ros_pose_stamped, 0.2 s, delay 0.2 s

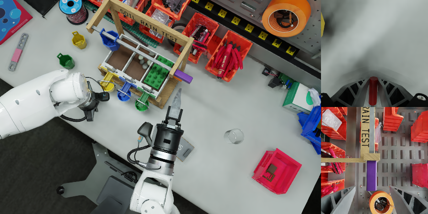R 640 -86 292, 97 23 0, 0 0 100, 45. L 512 209 15, -1 0 -100, -81 -59 0, 11. Camera 488 -102 921, 16 8 -98, 47 -88 0
right_pose: {position: {x: 0.6398, y: -0.0863, z: 0.2923}, orientation: {x: 0.438, y: 0.554, z: 0.555, w: 0.440}}
right_gripper: {position: 0.0454}
left_pose: {position: {x: 0.5122, y: 0.2085, z: 0.0148}, orientation: {x: 0.892, y: -0.453, z: -0.003, w: 0.001}}
left_gripper: {position: 0.0107}

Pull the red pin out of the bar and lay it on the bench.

right_gripper: {position: 0.0451}
left_pose: {position: {x: 0.5138, y: 0.2068, z: 0.0161}, orientation: {x: 0.891, y: -0.454, z: 0.000, w: 0.001}}
left_gripper: {position: 0.0000}
